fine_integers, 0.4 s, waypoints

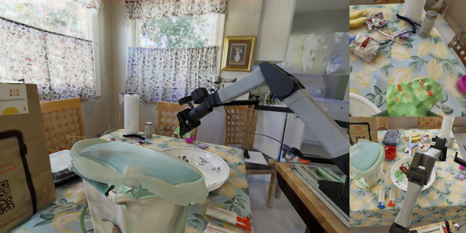R 489 -374 138, 66 -40 -63, -44 -89 10, 64. Camera 423 456 405, 14 -97 -22, -99 -16 5
48864,-37351,13844,25516,-5310,11698,6415

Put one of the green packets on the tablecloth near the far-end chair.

48716,-45874,6736,23884,-9312,11465,6141
